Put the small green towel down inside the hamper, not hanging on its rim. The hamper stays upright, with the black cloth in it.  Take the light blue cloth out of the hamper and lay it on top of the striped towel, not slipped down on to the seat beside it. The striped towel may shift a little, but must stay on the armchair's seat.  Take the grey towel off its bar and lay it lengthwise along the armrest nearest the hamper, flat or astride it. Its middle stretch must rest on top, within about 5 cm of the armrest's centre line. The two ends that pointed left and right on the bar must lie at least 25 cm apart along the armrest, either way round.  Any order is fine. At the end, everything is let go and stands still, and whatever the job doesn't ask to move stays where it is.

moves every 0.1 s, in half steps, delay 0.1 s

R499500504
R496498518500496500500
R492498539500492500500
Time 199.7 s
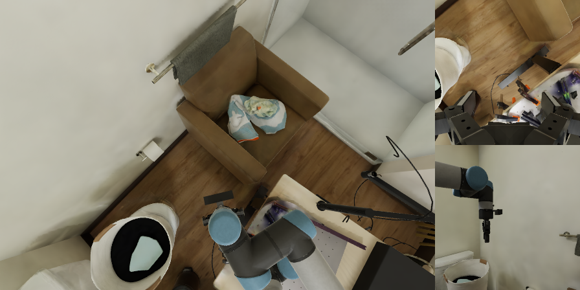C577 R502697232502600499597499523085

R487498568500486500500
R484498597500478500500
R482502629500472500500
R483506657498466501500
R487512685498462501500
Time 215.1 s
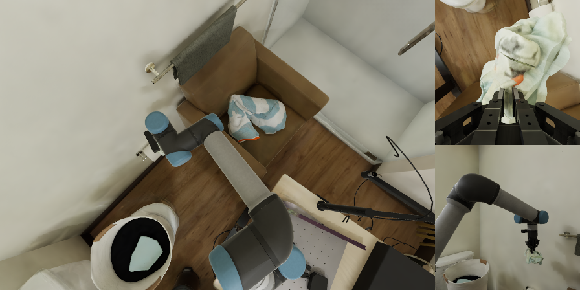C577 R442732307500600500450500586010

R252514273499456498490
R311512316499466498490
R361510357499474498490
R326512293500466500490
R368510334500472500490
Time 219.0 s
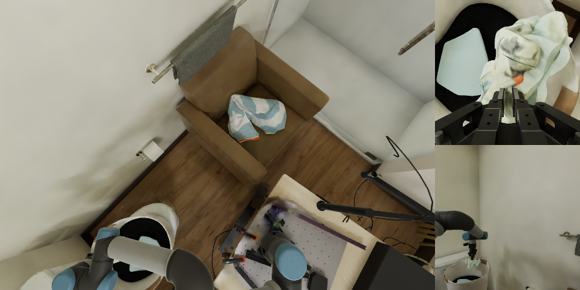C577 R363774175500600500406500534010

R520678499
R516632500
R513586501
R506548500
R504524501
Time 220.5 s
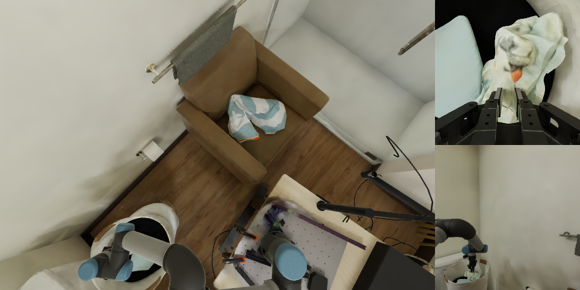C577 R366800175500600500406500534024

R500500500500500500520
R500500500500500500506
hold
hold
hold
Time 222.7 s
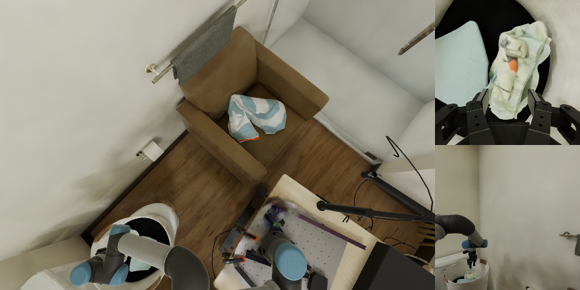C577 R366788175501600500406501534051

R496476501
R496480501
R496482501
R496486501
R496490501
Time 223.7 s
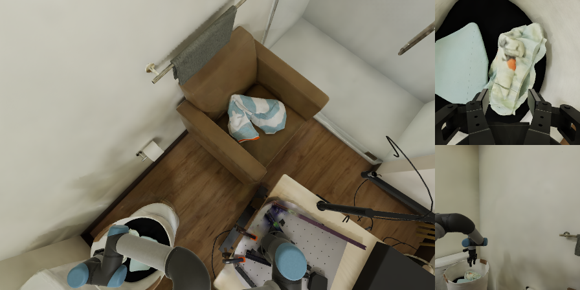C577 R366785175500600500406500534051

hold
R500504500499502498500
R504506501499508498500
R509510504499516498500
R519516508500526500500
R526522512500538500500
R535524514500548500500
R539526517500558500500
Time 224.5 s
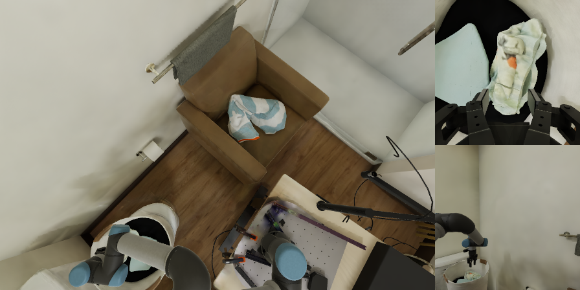C577 R367786175500600500410500543051

R546526519500568500500
R553528519500574500500
R559530522500582500500
R565532520500586500500
R570532521500590500500
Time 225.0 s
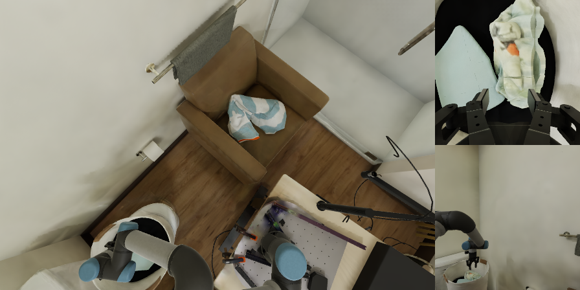C577 R374790178500600500430500571051

R572532521500592500500
R575530519500594500500
R577530519500594500500
R577528519500592500500
R577526517500588500500
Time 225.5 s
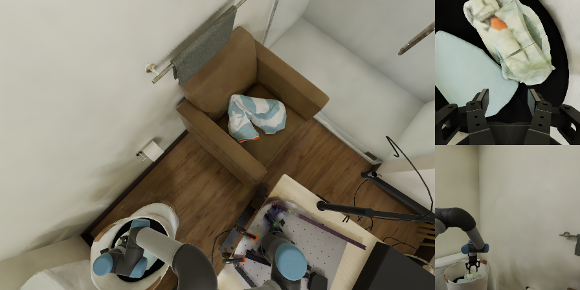C577 R384795181500600500471500596051

R574524516500584500500
R571520512500580500500
R565518510500572500500
R560516509500564500500
R552514507500554500500
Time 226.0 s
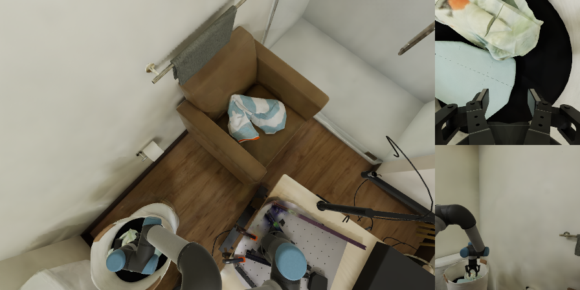C577 R395798183501600500513500599051

R543510505500544500500
R532508504500532500500
R521504503500520500500
R513502501500512500500
R506502500500506500500
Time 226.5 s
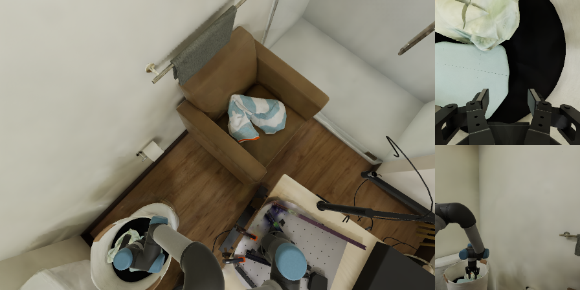C577 R401800184501600500534500594051

R504500499
hold
hold
hold
hold
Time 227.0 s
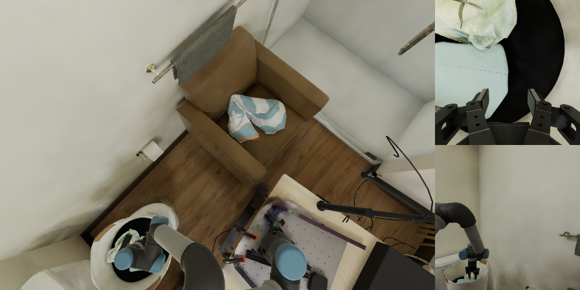C577 R401800184501600500536500593051

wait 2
R499512498500500500494
R499524498500500500494
R499536496500500500494
R501546496
R500554494
R500548494
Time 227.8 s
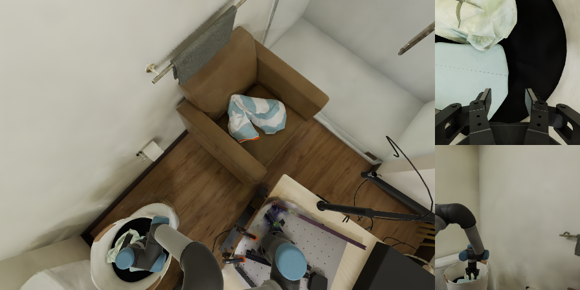C577 R401802184500600500536500593045

R500550492500500500493
R500550492500500500493
R500552492500500500493
R501556489
R501556489
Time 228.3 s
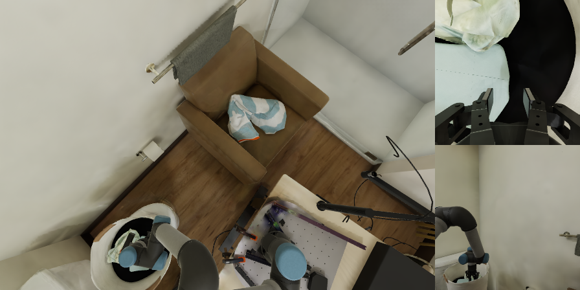C577 R401809184500600500536500593039

R501554489
R502552491
R500548494
R500544494
R501538496
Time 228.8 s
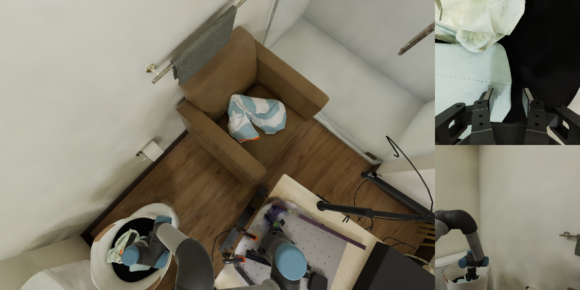C577 R401815183499600500536500593038

R503528495499498498462
R503520495499498498462
R503516495499498498462
R503512495
R503512495499500498472
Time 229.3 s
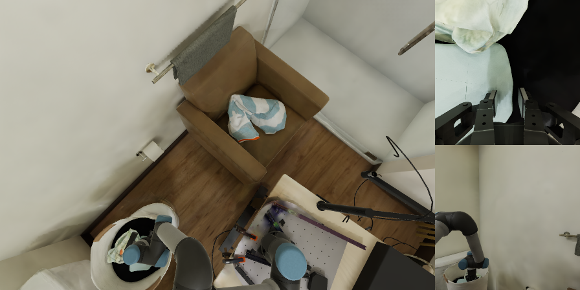C577 R401818183500600500536500593020

R503510495499500498487
R503508497499500498491
R503506497500500500491
R503504497500500500491
R503502497
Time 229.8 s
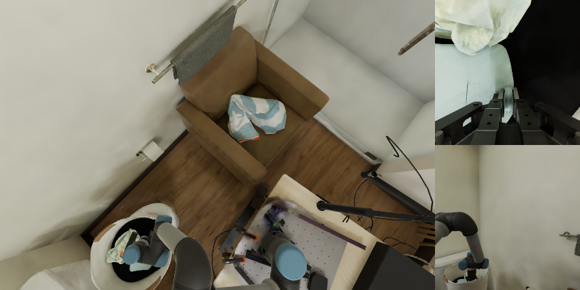C577 R401819183500600500536500593009

R503502497
R503502497
R503502497
R503490495
R502478493
R502472491
R500462492
R498454492
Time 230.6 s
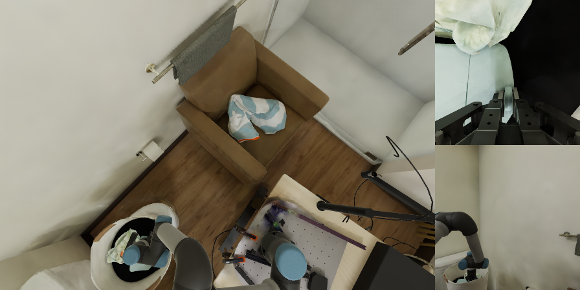C577 R401818183500600500536500593009

R498454492
R497462495
R497470497
R497478497
R498484499
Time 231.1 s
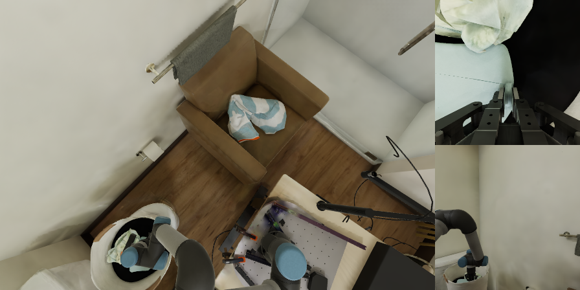C577 R401814182500600500536500593009

R499486498
R499488498
R499490498
R500492500
R498496501
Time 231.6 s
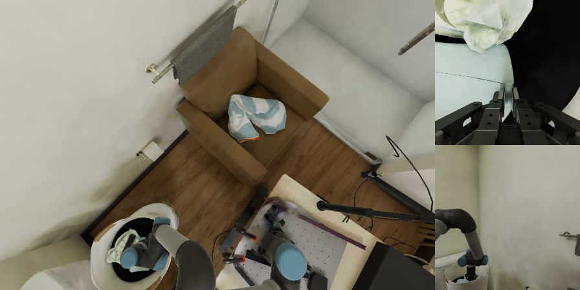C577 R401812181500600500536500593009

hold
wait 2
R494490500
R483458498
R465408493
R447346487
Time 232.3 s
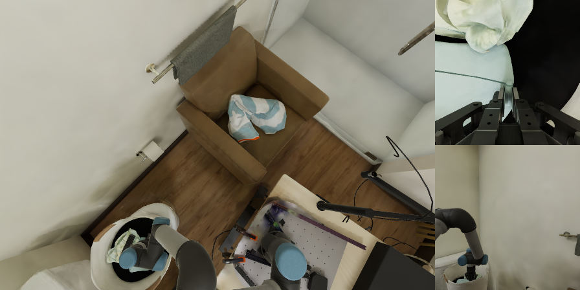C577 R400810181500600500536500593009

R437282481
R435226474
R451272478
R464242472
R481218466
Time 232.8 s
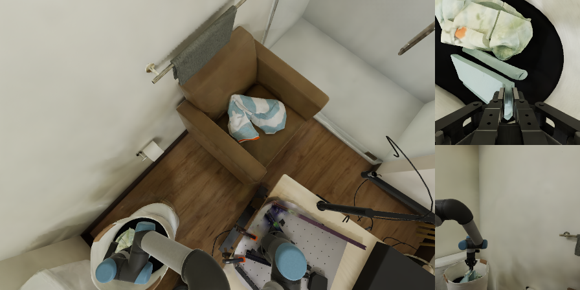C577 R392780179500600500536500593009

R490272471
R506248467
R522240465
R522296472
R532294471
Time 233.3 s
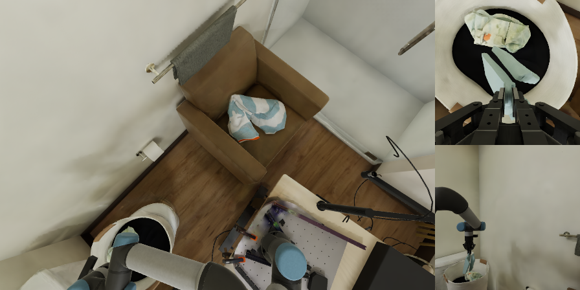C577 R391743174500600500536500593009

R537316474
R534350479
R527392485
R516434490
R509464494
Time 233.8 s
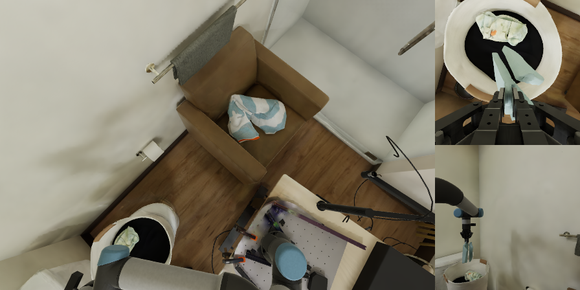C577 R395718171500600500536500593009

R503482497
R499492498
R500496500
hold
hold
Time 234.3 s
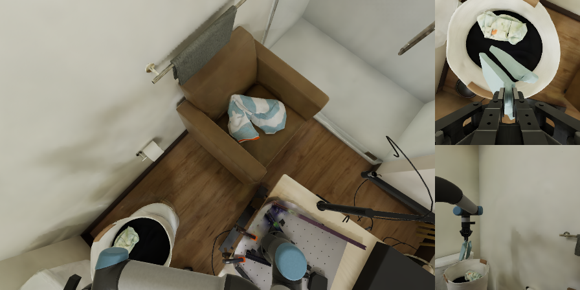C577 R396715170500600500536500593009

R499500519500504500491
R503500574500514500491
R510500657500532500491
R529500751500552500491
R528500726500548500491
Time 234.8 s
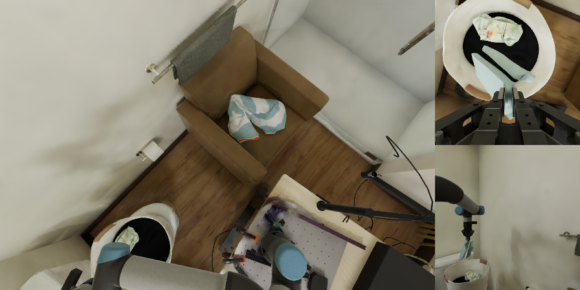C577 R396714177500600500541500591009

R555502789500562500491
R548502721499548498491
R583502784499562498491
R570504719499548498491
R613504781500564500491
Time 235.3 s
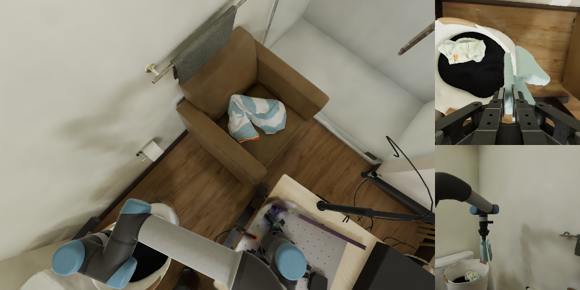C577 R403714215500600500565500576009

R592504718500550500491
R637504768500566500491
R612504704500550500491
R655506743500564500491
R624506682500548500491
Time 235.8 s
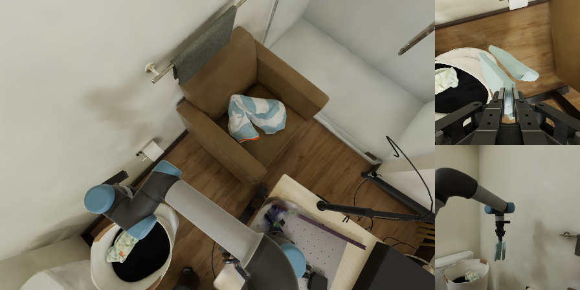C577 R418714251500600500584500554009

R660506706500558500491
R679506707500560500491
R646506664500548500491
R647506650500546500491
R616506612500536500491
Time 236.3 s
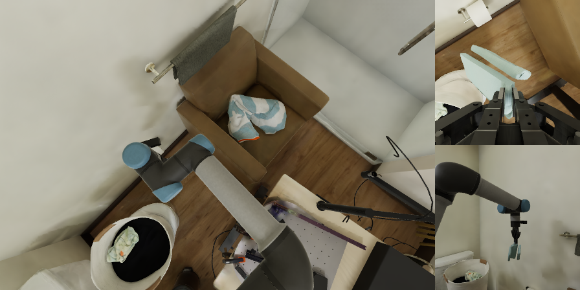C577 R441714280500600500596500529009

R584506577499526498491
R556506549499518498491
R532504527499510498491
R518504514
R510504508
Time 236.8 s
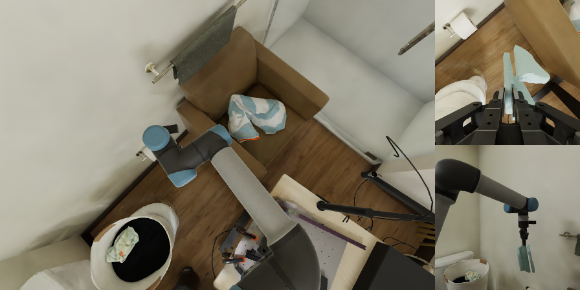C577 R452714292500600500599500516009

R507504504
R507504502
R505504503
R502504501
hold
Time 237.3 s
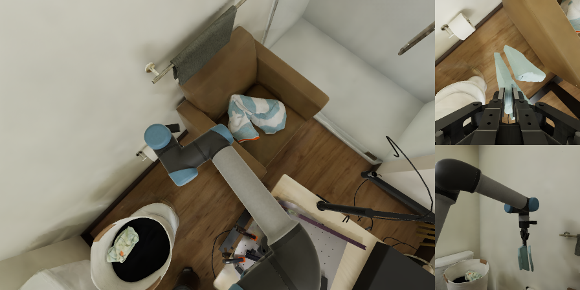C577 R453714292501600500599500515009

hold
hold
hold
hold
hold
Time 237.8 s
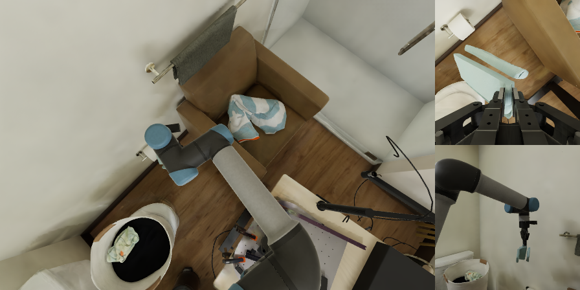C577 R453714292501600500599499515009

hold
hold
R505508528500506500491
R525526605500524500491
R565558717501550502491
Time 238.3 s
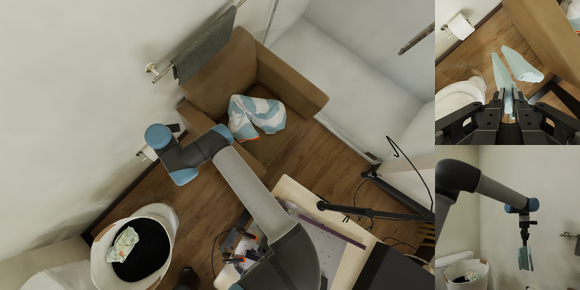C577 R453715293501600500599499515009

R564554704501548502491
R622590799501570502491
R604574737500556500491
R584558679500542500491
R647592745500560500491
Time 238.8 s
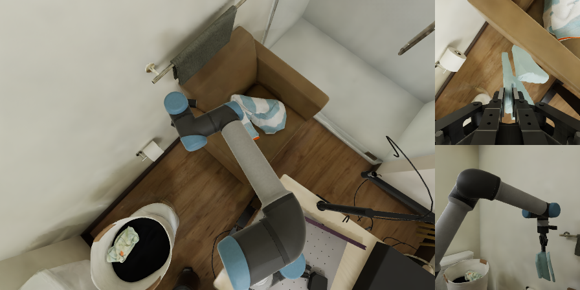C577 R464724326500600500599500489009

R623576691500548500491
R713626777500574500491
R680604720500560500491
R643580665500546500491
R711616697500560500491
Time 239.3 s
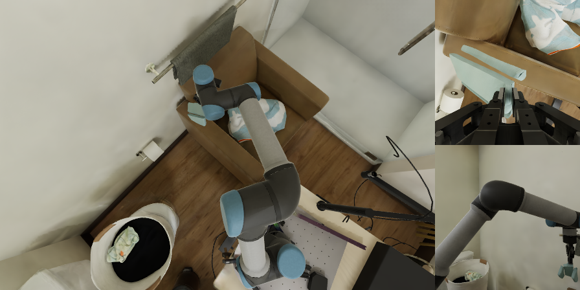C577 R486738359500600499592500461009

R668592650500548500491
R743630686502564499491
R696604641502550499491
R725618641502556499491
R669588600500540500491
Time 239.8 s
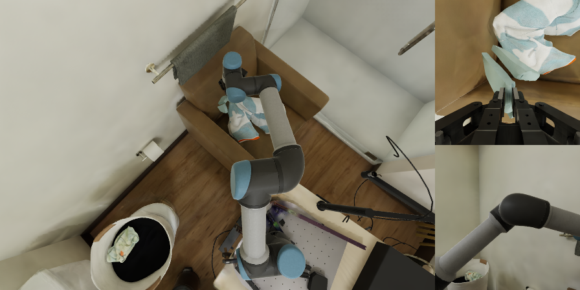C577 R514754383500600499578500437009

R649578581500536500491
R603552554500524500491
R566534532500516500491
R538518519500508500491
R521510511
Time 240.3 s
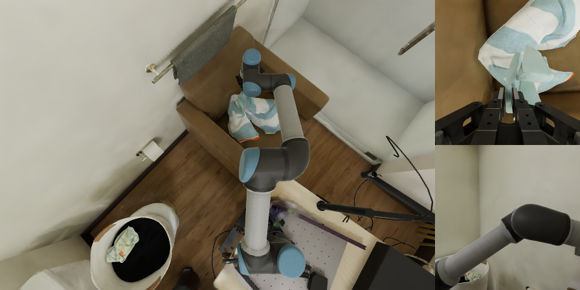C577 R534764395500600500566500425009

R512504505
R507502504
R505502503
hold
hold
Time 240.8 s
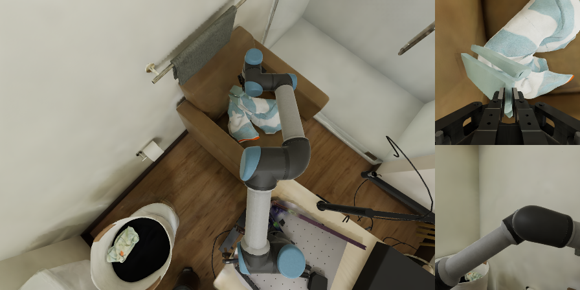C577 R536765396500600500566500424009

hold
hold
hold
R507514494
R525550483
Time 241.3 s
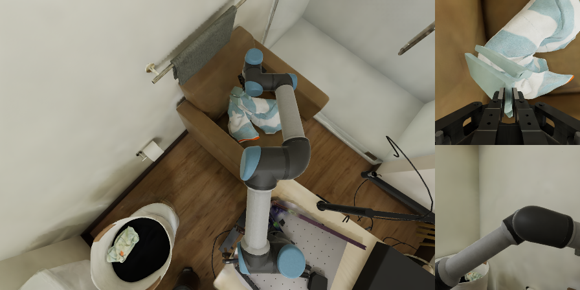C577 R536765396500600500565500424009

R551604466
R579656440
R602696409
R612716382
R589668398
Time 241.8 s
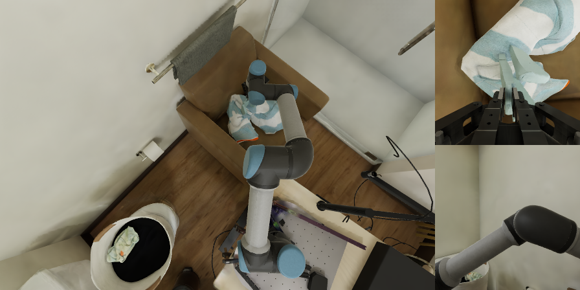C577 R545782390500600499565499424009

R582656386
R570632387
R555604401
R539570428502500499493
R523540455
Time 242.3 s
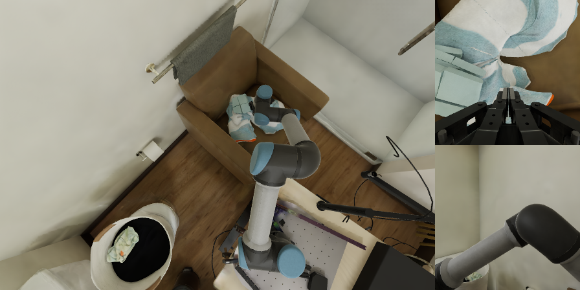C577 R557806373500600499565499424001

R512518476
R506504490
R503498497
R502494501
R501492504
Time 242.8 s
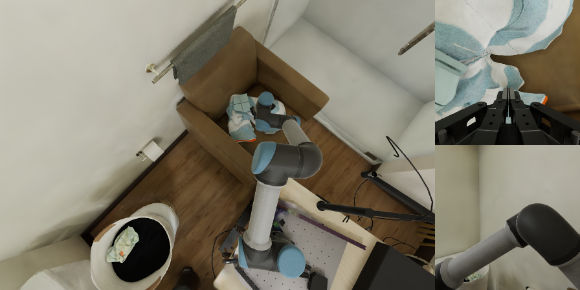C577 R559811368500600499565499424001

R499492504
R499494504
R499496502
hold
hold
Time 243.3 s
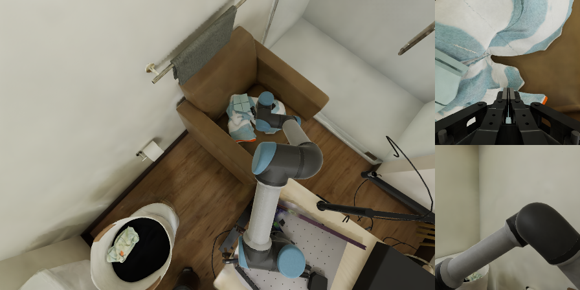C577 R559810369500600500565500424001

R498500501498500501540
R498502501500500500540
R498502501500500500540
R498502499500500500540
R499502498500500500531
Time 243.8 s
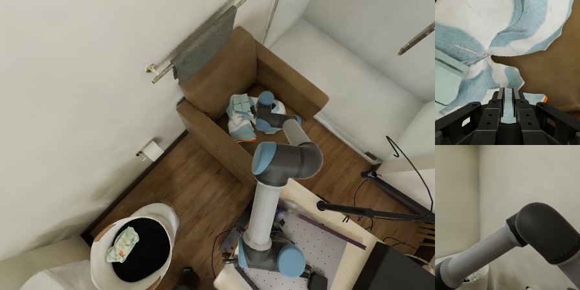C577 R559810369500600500565500424018

R499502498500500500517
hold
hold
hold
hold
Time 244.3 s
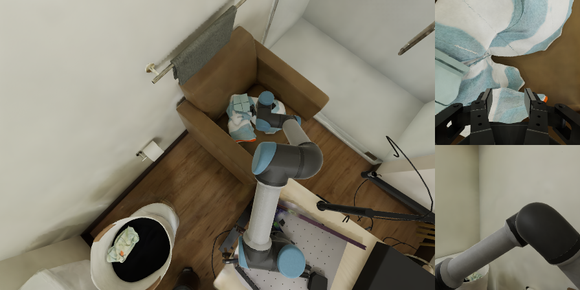C577 R559810369500600500565500424042

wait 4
R500488500
R500476500
R500466500
R500456500
R501452502
R501448502
R501460502
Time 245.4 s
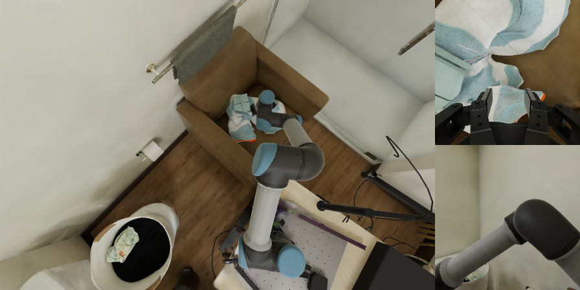C577 R559806369500600500565500424042

R501470502
R500480500
R500488500
R500492500
R500494500
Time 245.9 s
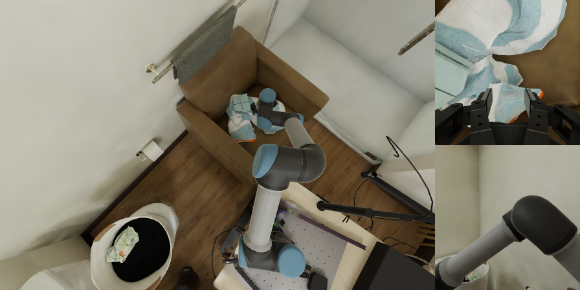C577 R559802369500600500565500424042

hold
hold
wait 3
R493498504502498501500
R471482516510488506500
R440458532523472510500
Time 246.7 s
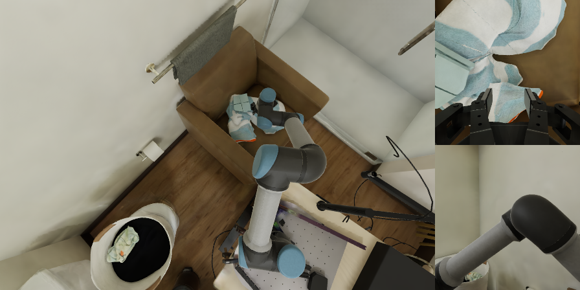C577 R559801369500600500565500424042

R402426551539452517500
R362390563557432520500
R325352567572414522500
R293314561586398521500
R332344544572416514500
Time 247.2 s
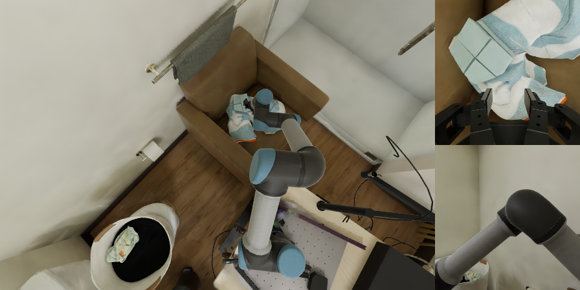C577 R543789376489597520582520446042

R315320528582408512500
R303296506591402507500
R342334498574422505500
R324308476585412500500
R318292451592410497500
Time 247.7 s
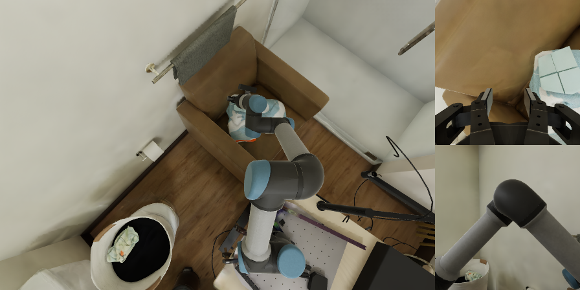C577 R516762380466581548593537502042

R355332453576428497500
R348318432583424495500
R354320416585426492500
R359322405587428492500
R375340402580436491500
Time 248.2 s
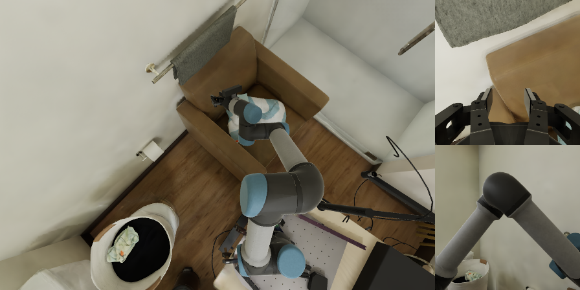C577 R492735373445558560582524552042

R404376418564452493500
R437418442544468495500
R464452464526482497500
R480474480514490498500
R491488490506494500500
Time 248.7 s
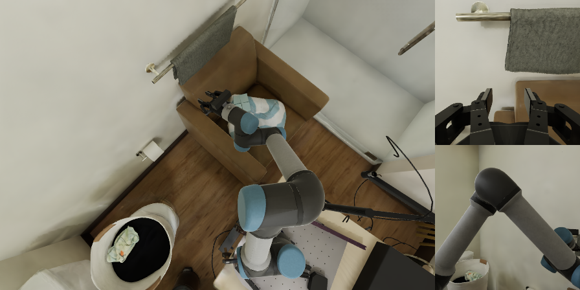C577 R479718362432542561567502574042

R497494495
hold
hold
hold
hold
